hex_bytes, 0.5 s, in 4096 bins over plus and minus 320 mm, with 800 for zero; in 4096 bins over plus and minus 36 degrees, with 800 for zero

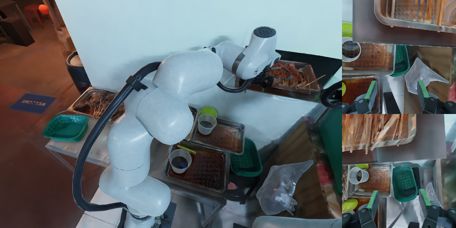R 700 546 562, -12 83 55, 92 30 -24, 72. L 412 559 652, 30 93 22, 94 -24 -25, 73. Camera 1055, 0 75 66, 100 0 0

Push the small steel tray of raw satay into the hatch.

8028018027F98107FE3208028058017F5804800329
